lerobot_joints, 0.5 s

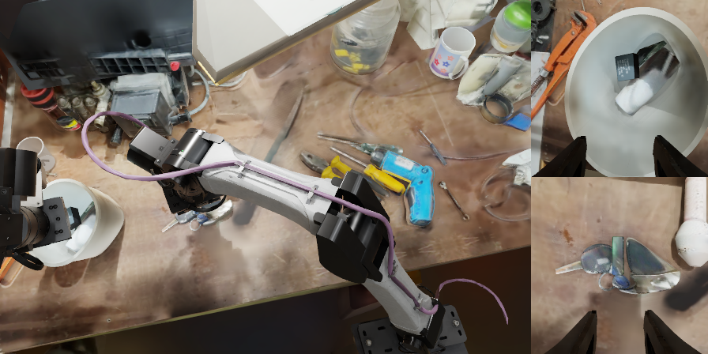R joints 51 129 118 -67 8 38, 325 55 122, 24 9 -97, 21 -98 -4, 31. L joints -11 73 71 -66 -15 -14, 281 298 216, 40 18 -90, 12 -98 -14, 43. Camera -18 -19 857, 44 -9 -90, -20 -98 0
{"right_j1.pos": 51.0, "right_j2.pos": 128.6, "right_j3.pos": 118.2, "right_j4.pos": -67.2, "right_j5.pos": 7.5, "right_j6.pos": 38.3, "right_grip.pos": 34, "left_j1.pos": -11.2, "left_j2.pos": 73.2, "left_j3.pos": 70.6, "left_j4.pos": -65.8, "left_j5.pos": -14.5, "left_j6.pos": -13.9, "left_grip.pos": 48}

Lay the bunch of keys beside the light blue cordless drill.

{"right_j1.pos": 52.4, "right_j2.pos": 130.6, "right_j3.pos": 122.6, "right_j4.pos": -69.8, "right_j5.pos": 10.1, "right_j6.pos": 39.6, "right_grip.pos": 35, "left_j1.pos": -12.2, "left_j2.pos": 70.6, "left_j3.pos": 72.7, "left_j4.pos": -69.5, "left_j5.pos": -15.1, "left_j6.pos": -14.7, "left_grip.pos": 48}
